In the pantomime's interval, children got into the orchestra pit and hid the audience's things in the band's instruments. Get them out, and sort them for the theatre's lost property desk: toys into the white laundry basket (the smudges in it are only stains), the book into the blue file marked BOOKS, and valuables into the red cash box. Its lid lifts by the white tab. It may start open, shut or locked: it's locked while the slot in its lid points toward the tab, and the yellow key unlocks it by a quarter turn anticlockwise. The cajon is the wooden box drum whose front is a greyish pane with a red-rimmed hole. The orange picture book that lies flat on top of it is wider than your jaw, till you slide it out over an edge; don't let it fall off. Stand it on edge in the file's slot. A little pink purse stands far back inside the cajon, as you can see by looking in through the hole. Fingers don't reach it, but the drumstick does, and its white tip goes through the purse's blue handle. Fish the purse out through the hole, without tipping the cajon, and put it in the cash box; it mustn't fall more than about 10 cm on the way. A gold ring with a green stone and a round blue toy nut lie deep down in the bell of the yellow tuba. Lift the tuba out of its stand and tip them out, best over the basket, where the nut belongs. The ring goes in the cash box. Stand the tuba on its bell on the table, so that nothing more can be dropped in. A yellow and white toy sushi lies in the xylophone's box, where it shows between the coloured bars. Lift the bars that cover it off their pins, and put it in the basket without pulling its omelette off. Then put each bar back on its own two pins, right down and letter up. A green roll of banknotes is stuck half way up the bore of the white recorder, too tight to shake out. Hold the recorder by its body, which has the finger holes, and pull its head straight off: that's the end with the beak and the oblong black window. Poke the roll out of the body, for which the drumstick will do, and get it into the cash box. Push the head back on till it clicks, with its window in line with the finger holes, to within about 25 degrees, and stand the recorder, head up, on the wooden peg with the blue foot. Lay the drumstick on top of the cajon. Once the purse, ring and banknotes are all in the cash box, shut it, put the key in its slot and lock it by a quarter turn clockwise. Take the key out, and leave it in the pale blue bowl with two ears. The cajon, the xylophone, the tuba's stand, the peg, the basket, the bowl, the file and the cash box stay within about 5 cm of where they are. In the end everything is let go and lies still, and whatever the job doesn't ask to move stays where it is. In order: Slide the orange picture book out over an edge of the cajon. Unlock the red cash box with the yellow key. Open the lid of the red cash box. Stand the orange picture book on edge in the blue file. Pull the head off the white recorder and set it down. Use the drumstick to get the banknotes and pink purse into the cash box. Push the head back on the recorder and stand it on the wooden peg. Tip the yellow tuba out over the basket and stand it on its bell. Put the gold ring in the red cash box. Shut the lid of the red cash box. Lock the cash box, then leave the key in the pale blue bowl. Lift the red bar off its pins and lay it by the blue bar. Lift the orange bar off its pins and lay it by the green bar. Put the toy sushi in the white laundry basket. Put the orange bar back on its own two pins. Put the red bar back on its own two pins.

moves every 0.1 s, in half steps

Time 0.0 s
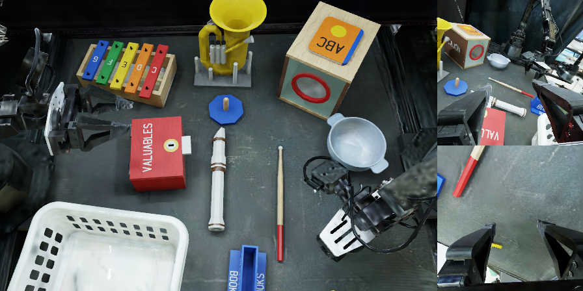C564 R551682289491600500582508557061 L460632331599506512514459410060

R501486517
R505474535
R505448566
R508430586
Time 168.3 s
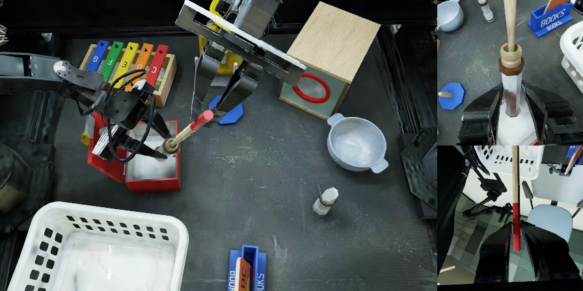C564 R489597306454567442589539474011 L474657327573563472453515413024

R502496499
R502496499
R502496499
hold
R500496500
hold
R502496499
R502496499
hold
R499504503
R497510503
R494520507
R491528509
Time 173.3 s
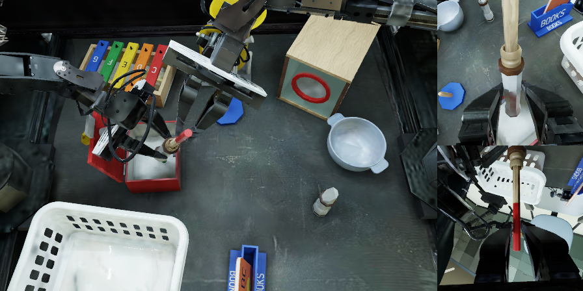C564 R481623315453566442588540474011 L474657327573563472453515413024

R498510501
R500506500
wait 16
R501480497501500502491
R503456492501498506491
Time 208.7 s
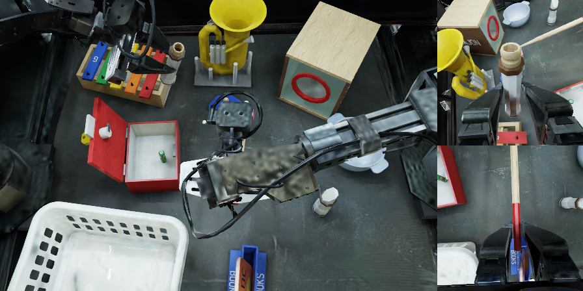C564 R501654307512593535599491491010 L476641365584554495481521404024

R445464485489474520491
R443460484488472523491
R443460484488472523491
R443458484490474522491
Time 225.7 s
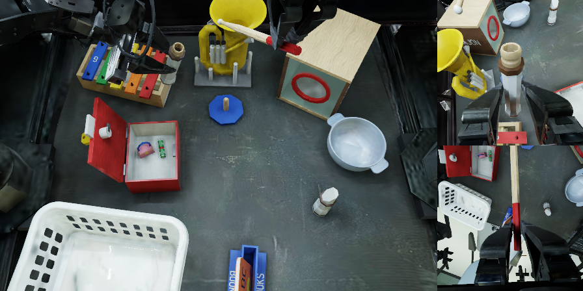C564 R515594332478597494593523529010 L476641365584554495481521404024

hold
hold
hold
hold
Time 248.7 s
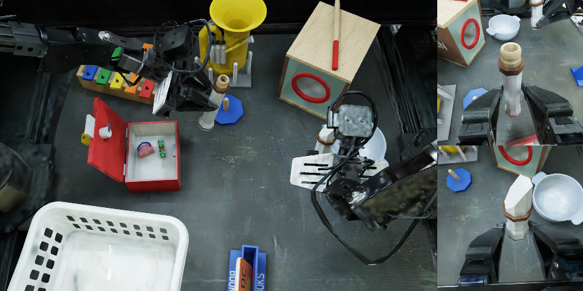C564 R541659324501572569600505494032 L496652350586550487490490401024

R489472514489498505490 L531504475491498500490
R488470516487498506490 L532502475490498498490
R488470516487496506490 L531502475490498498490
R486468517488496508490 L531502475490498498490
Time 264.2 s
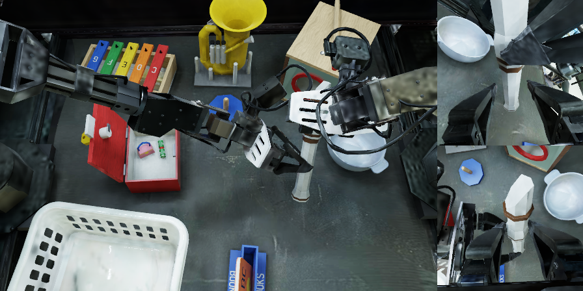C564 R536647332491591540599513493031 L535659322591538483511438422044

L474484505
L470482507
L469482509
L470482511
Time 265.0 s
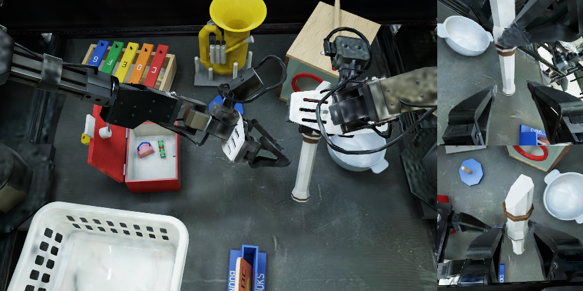C564 R536647332491591540599513493031 L525655323591537482509439421044

L473494532503500497500
L477496528
L481500530505500498500
L482504532505502498500
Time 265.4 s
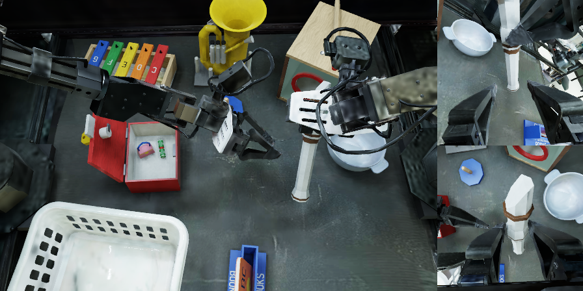C564 R536647332491591540599513493031 L522654327591536482507441420044

L481506537505502498500
L480506539507502497500
L480506539507500497500
L482506539505500498500
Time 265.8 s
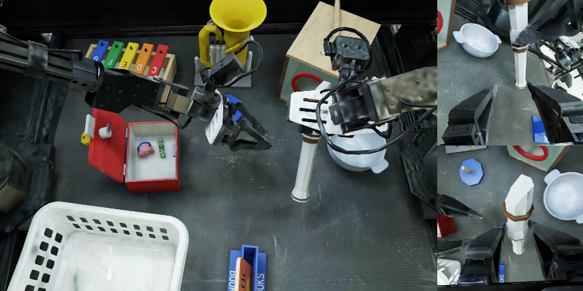C564 R536647332491591540599513493031 L518654332592535481504444417044

L481506537505502498500
L483506531
L484506533505500498500
L482508532505500498500
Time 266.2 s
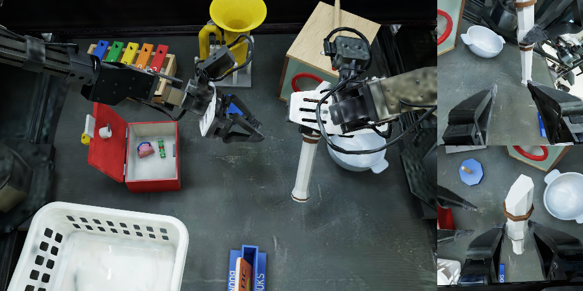C564 R536647332491591540599513493031 L516655336592534481502447415044

L481508537505500498500
L480508538505500498500
L480508539505500498500
L480508538505500498500
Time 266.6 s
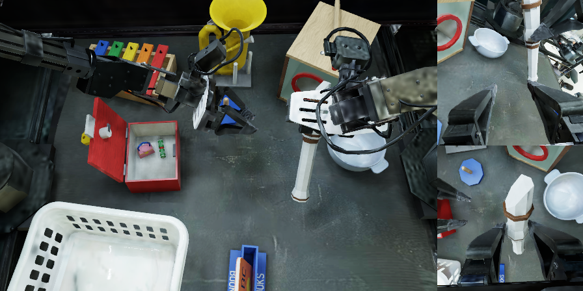C564 R536647332491591540599513493031 L513656341593533481499450413044

L480508538505500498500
L483508531
R497498503502500499490 L483508530504500498500
R492496508504500500490 L480510533504500498500
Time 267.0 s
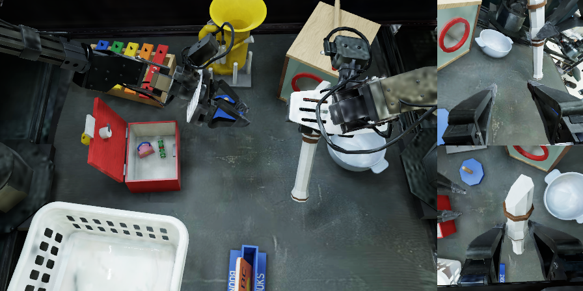C564 R536646332490591540599513493031 L510656345593532481498453412044

R491498510506500499490 L479510536505500498500
R490500513507500497490 L478510538504500498500
R489498514507500497490 L477512537504500498500
R489498514507500497490 L476514535504500498500
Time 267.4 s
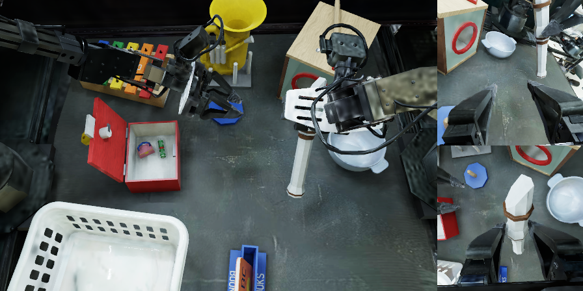C564 R534645334490590543599514494031 L506656351593530481495457410044

R489500516507502497490 L478516534504500498500
R491502515505502498490 L483516530
R487498521507502497490 L481518530503500501500
R483496525509502496490 L479520531503500501500
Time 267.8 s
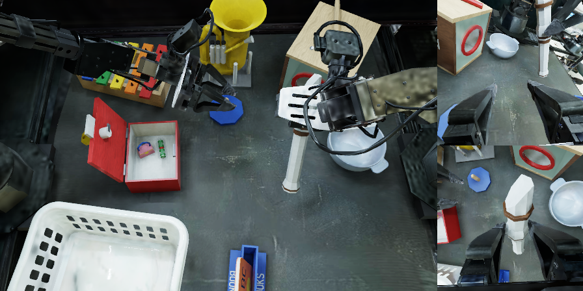C564 R531645336491589546599513494031 L504656355594529480493461408044

R481496526511500495490 L478522534503500501500
R480496529512500497490 L476522535502500499500
R480496529512500497490 L475522533502500499500
R479494531512502497490 L476522535503498501500
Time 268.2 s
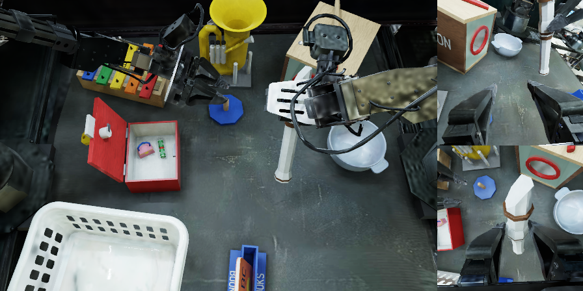C564 R528644339492586551599513495031 L500657360594527480491464407044

R478494529514502496490 L476522535504498500500
R483496525511502495490 L480522529
R485496524511502495490 L478520529500500500500
R483494525512502497490 L476522530500500500500
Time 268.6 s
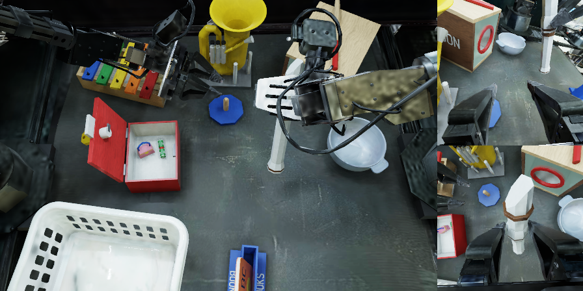C564 R524643342493583556599511495031 L497658364594527480489468406044

R480492529512502497490 L475520533502500499500
R481492530512502497490 L475520533502498499500
R481494530512502497490 L475520533502498499500
R481494530512500497490 L475520533502498499500
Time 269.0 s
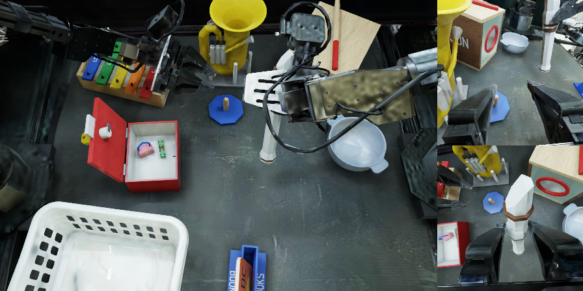C564 R520641346494579561599511495031 L493659368595525481488472405044

R480492529514500496490 L475520533502500499500
R483492525512502497490 L480520529
R483494525512502497490 L480518529502498499500
R483494530512502497490 L481516530504498498500
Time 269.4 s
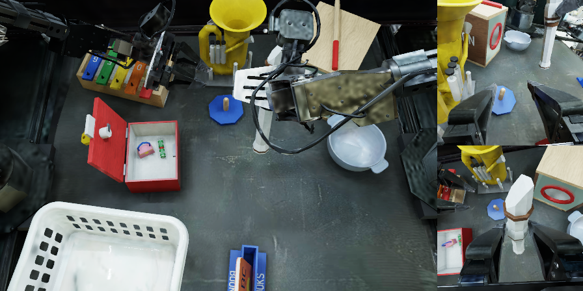C564 R517640349495575566599510496031 L490660372595525480487475404044

R481490530512502497490 L478514534504500498500
R481490530512502497490 L477516537503500497500
R481490530512502497490 L478514538503498497500
R481490530512502497490 L478512538503498497500
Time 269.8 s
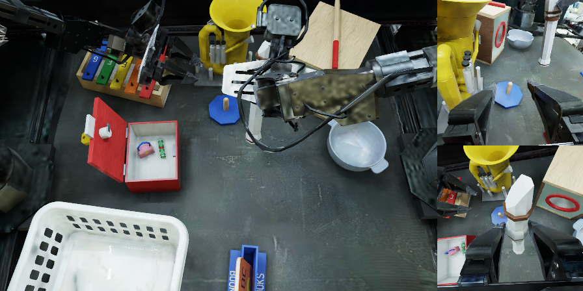C564 R513639353497571570600509496031 L486661376595523480485479403044

R483490530514502496490 L480512538503498497500
R485490526512502497490 L483512531503500497500
R485490526512502497490 L484512533503498497500
R484490527512502497490 L483512536503498497500
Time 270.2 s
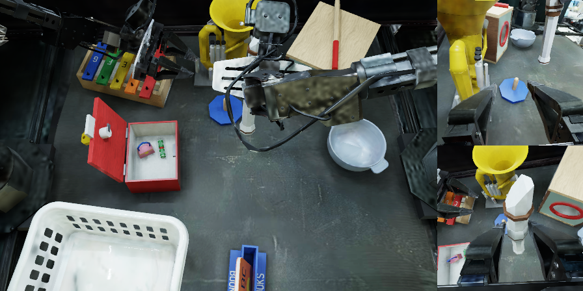C564 R509638356498567574600508496031 L483662380596522480484482403044

R483490530512502497490 L481512541505498498500
R483490530512502497490 L479512542505498496500
R483488531513502499490 L481512541505498496500
R483488530514502498490 L481512541503498497500
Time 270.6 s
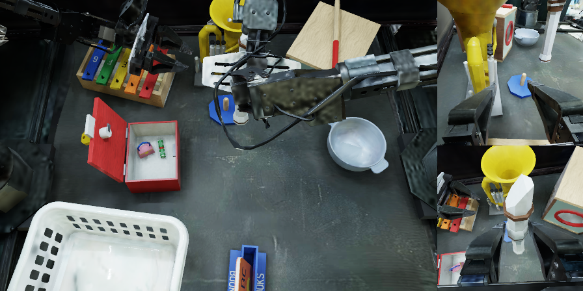C564 R506637360499563578600507496031 L480663386596520481483487402044

R483488530514502498490 L482512539505500496500
R487488525512502497490 L484512533
R489488525510502498490 L485512535503498497500
R487488525512502497490 L486512537505498496500
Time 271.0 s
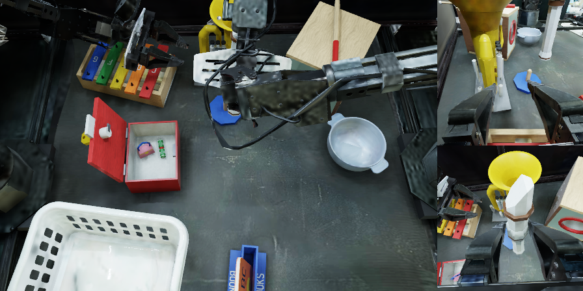C564 R503636363500558582600506496031 L478663390596519480482492402044

R485486526513502499490 L486512541505500496500
R487488525512502497490 L486512541505498496500
R489486525512502497490 L487510539504498494500
R490486522510502498490 L489510535504498494500
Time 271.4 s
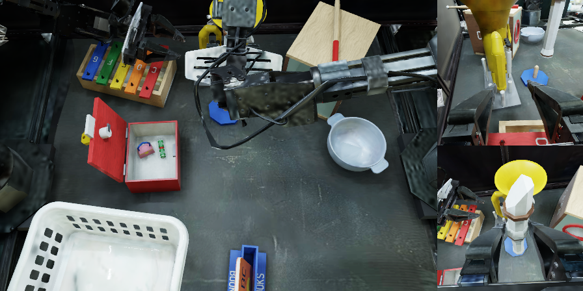C564 R500635366501553585600505496031 L476664395597517480481497402044

R492488521511502500490 L490510533503500497500
R492486521511502500490 L490510531503498497500
R494486520509502500490 L491508528
R495488518508502499490 L490510526501498497500
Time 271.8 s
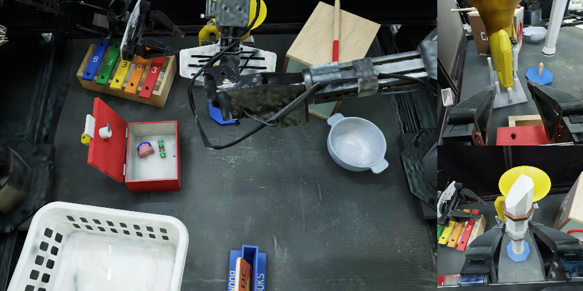C564 R498634368501549587600504496031 L475664398597515480480500402044

R498494516506502499490 L496510520
R503500512 L502508514
R505504511 L505508511
R504506509 L508510508
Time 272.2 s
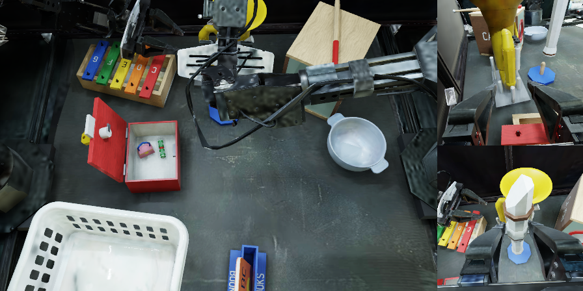C564 R497635368501548587600504496031 L475665400597515480480501402044

R504508509 L510508507
R506510508 L509508505
R509512509 L511508504
R509512509 L512508503
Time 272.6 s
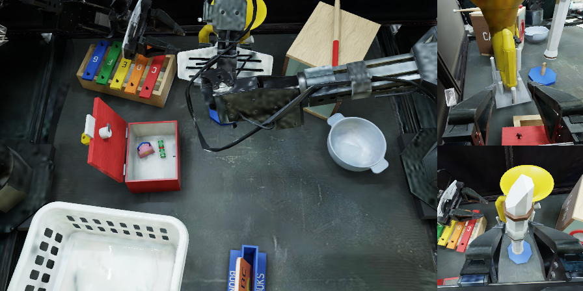C564 R497637368501548587600505496031 L476665400597515481480501402044

R509510509 L513508505
R508510508 L512508503
R509510509 L512510503
R506512508 L512508503
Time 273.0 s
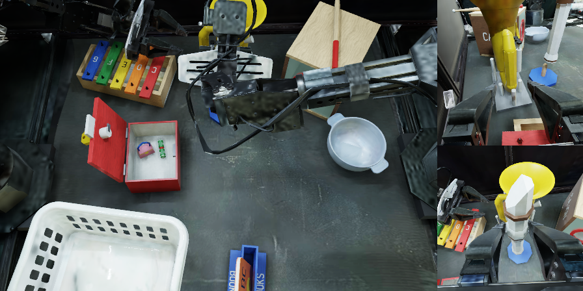C564 R497638368501548587600505496031 L477665399597515481480501402044

R506508508 L511508504
R509504509 L509506505
R509502509 L505508506
R508500508 L504508505
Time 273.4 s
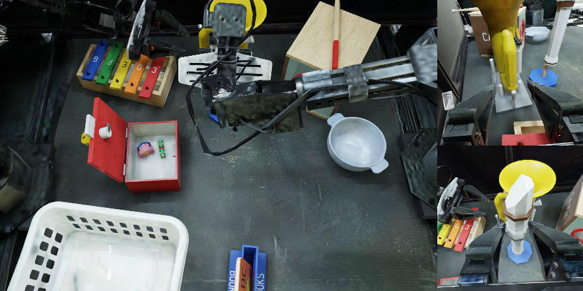C564 R497639368501548587600504496031 L478665399597515481480501402044

R508500508 L503508507
R506498508 L504506505
R506500508 L503506503
R504498505 L502504504
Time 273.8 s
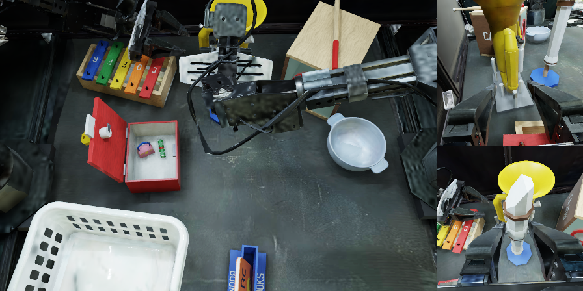C564 R498640369502548588600504496031 L478666400597515481481500402044

hold
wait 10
R500500500
R503502501
R503506501
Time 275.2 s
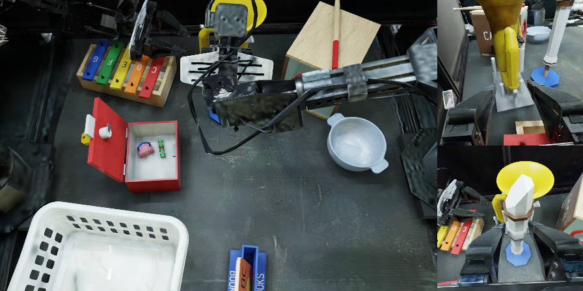C564 R498640370502547588600504495031 L478666400597515481481500402044

R501506502499500498490
R501504502
R502508504
R502510505
R502510504
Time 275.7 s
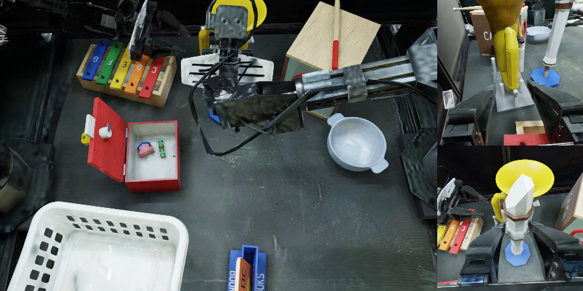C564 R498641370502547588600503496031 L478666400597515481481500402044

R502510504
R502510504
R501514502
R501516502
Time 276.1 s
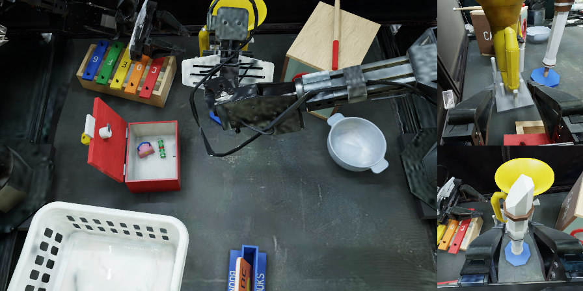C564 R499642370502548588600504495031 L478666400597515481481500402044

R499516503
R499516503
R499520503
R499522503
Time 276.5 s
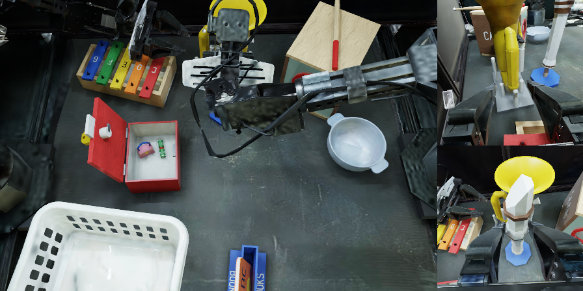C564 R499643370502548588600505495031 L478666400597515481481500402044

R500524504
R499526503
R499522503
R501524502
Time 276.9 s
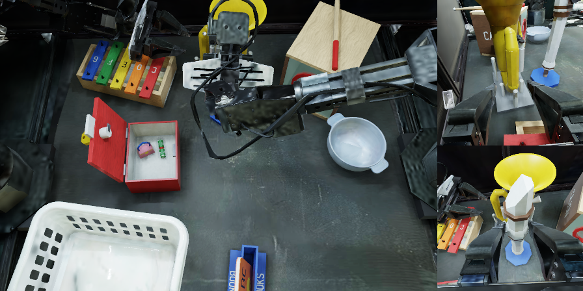C564 R498644370502548588600505495031 L478666400597515481481500402044

R502522504
R499524503
R499526503
R499524503
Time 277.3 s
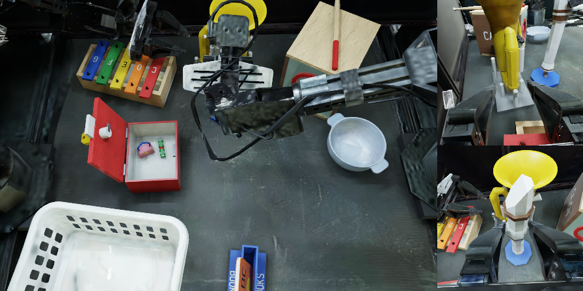C564 R498646370502548588600505495031 L478666400597515481481500402044

R499524503
R499526503
R502524504
R502524504
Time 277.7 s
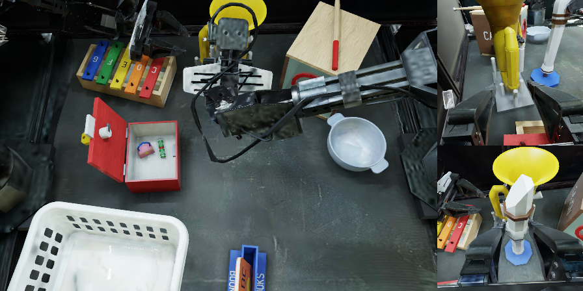C564 R498647370502548588600505495031 L478666400597515481481500402044

R501524502
R499524503
R499524503
R502526504
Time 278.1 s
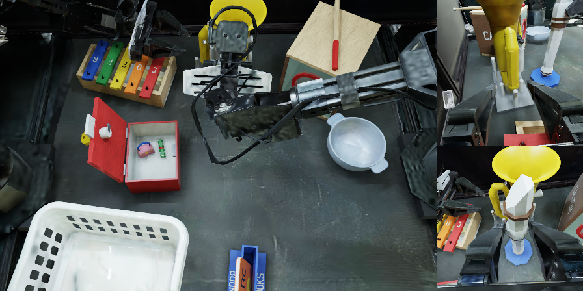C564 R498649370502548588600505495031 L478666400597515481481500402044

R501526502
R502524504
R501522502
R499524503
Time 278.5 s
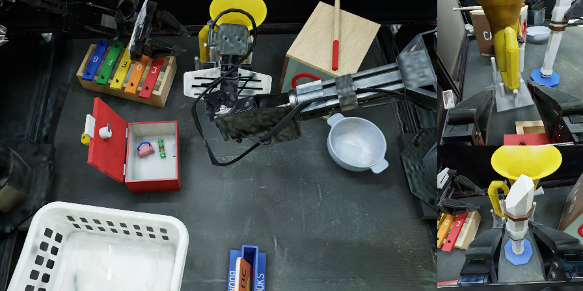C564 R498650370502548588600505495031 L478666400597515481481500402044

R501526502
R501526502
R501522502
R501520502
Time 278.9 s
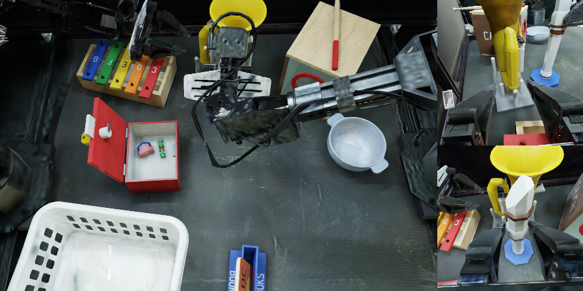C564 R498652370502548588600505495031 L478666400597515481481500402044

R501518502
R501518502
R501516502
R501514502
R501514502
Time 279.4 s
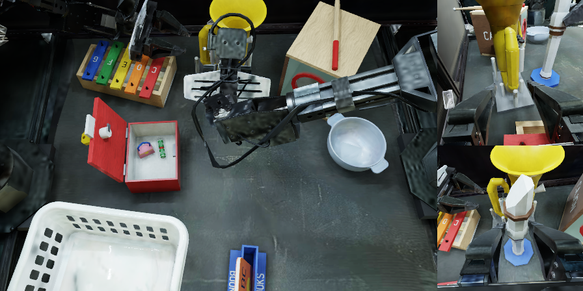C564 R498652370502547588600504496031 L478666400597515481481500402044

R503512501
R500500500500500500490
hold
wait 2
R500500500500500500515
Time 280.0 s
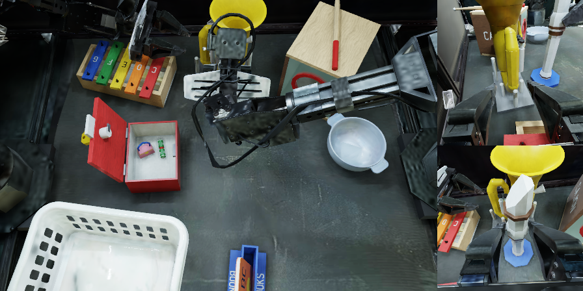C564 R498652370502546589600504496032 L478666400597515481481500402044

R500500500500500500515
R500500500500500500513
hold
hold
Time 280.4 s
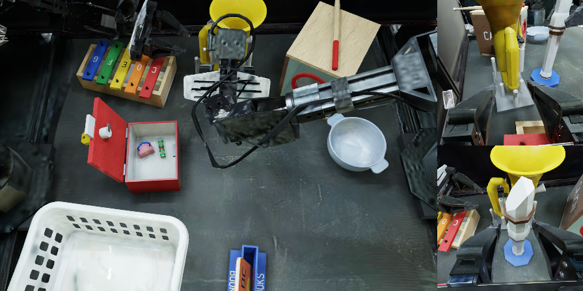C564 R498653370502547588600504496045 L478666400597515481481500402044

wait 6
R497482488500500504500
R494466476501500506500
R493462466499500507500
R492460458499498507500
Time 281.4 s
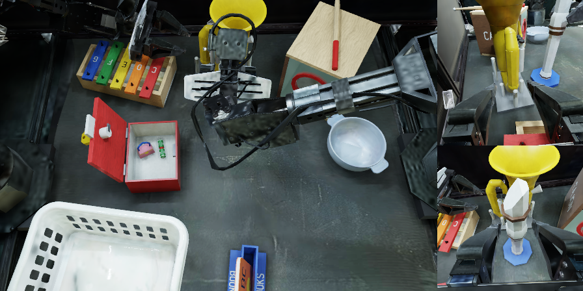C564 R499651368503546589600504494045 L478666400597515481481500402044

R493464455498496505500
R494466457
R502466464495498504500
R510464469491498504500
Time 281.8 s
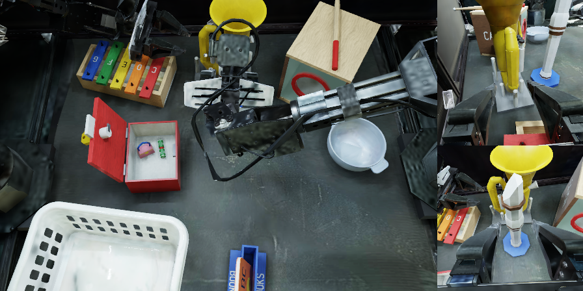C564 R499648363503547588600505494045 L478666400597515481481500402044

R516464473487498506500
R521468473487496506500
R514478478491496504500
R539458485480496509500
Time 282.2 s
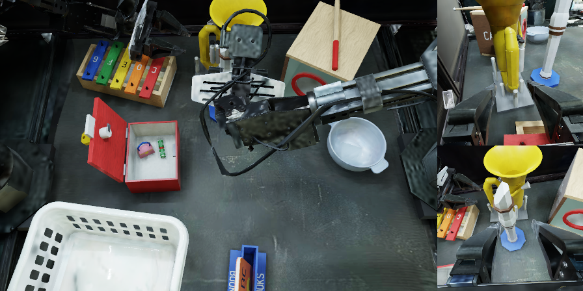C564 R503644361502553585600506493045 L478666400597515481481500402044

R566438490468496512500
R591422497461498520500
R603426509459502521500
R578448507470500516500
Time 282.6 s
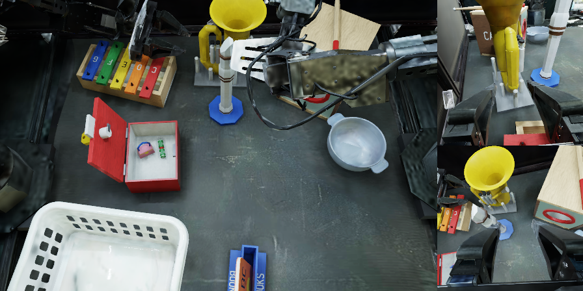C564 R518632361496570572599515491045 L478666400597515481481500402044

R552468503481500511500
R531484497485498507500
R527486497487498506500
R528484499490498507500
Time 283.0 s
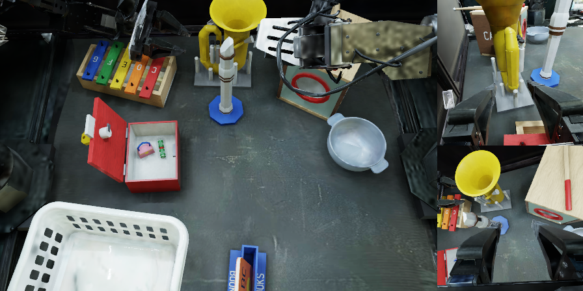C564 R525629361493575565598519489045 L478666400597515481481500402044

R529486500490498507500
R527484501489498505500
R523488503489498505500
R523488498489498505500
